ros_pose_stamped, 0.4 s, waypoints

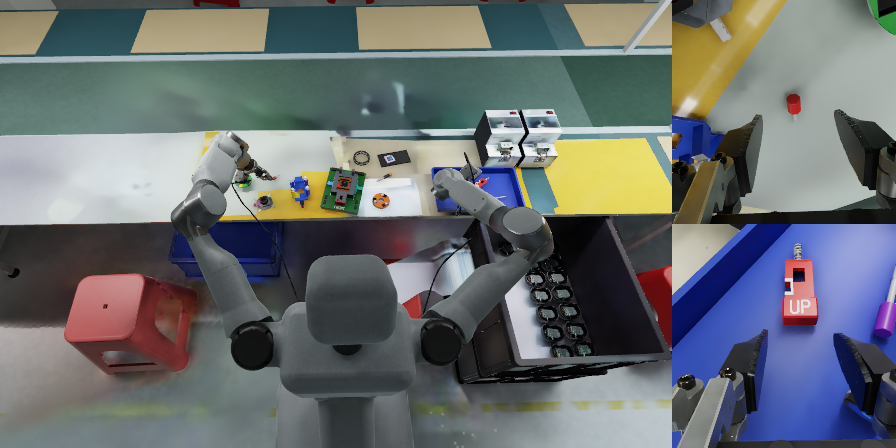R 646 -527 52, 40 -56 -73, -82 -57 -1, 46. L 717 286 55, 32 -31 -90, 71 71 0, 47. Camera -160 26 1257, 47 -1 -88, -2 -100 0
right_pose: {position: {x: 0.6465, y: -0.5266, z: 0.0521}, orientation: {x: 0.823, y: -0.432, z: 0.329, w: 0.168}}
right_gripper: {position: 0.0461}
left_pose: {position: {x: 0.7170, y: 0.2858, z: 0.0553}, orientation: {x: 0.373, y: 0.899, z: -0.087, w: 0.211}}
left_gripper: {position: 0.0468}

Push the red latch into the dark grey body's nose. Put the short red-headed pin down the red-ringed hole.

right_pose: {position: {x: 0.6509, y: -0.5341, z: 0.0452}, orientation: {x: 0.822, y: -0.433, z: 0.328, w: 0.168}}
right_gripper: {position: 0.0466}
left_pose: {position: {x: 0.7196, y: 0.2832, z: 0.0521}, orientation: {x: 0.372, y: 0.900, z: -0.087, w: 0.211}}
left_gripper: {position: 0.0269}
